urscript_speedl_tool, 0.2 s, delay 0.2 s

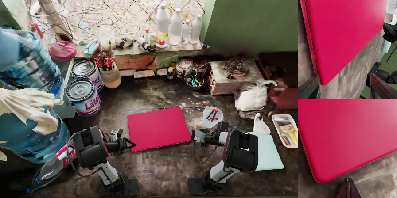R 243 969 386, -64 65 41, 20 -38 91, 0. L -129 935 313, 84 52 15, 51 -85 10, 59. Camera 984, -2 82 57, 100 3 0

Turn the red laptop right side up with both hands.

speedl(in_tool([0.000, 0.000, 0.000, 0.00, 0.00, 0.00]), a=5) # right
rq_move(255) # right
speedl(in_tool([-0.022, 0.006, 0.039, 0.00, 0.00, 0.03]), a=5) # left
rq_move(100) # left
